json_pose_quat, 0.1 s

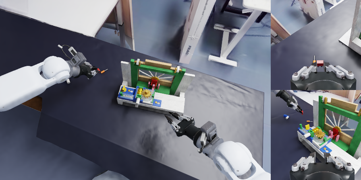R 460 -111 186, 48 66 -57, 81 -58 1, 24. L 615 307 116, 58 -18 -79, -55 -80 -23, 17. Camera 198 -45 898, 42 14 -90, 31 -95 0
{"right": {"position": [0.460, -0.111, 0.186], "rotation": [0.208, -0.788, -0.409, -0.412], "gripper": 0.024}, "left": {"position": [0.615, 0.307, 0.116], "rotation": [0.014, -0.893, 0.315, -0.321], "gripper": 0.017}}

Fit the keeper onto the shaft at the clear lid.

{"right": {"position": [0.461, -0.111, 0.186], "rotation": [0.208, -0.788, -0.408, -0.411]}, "left": {"position": [0.598, 0.267, 0.128], "rotation": [-0.020, -0.916, 0.214, -0.339], "gripper": 0.002}}
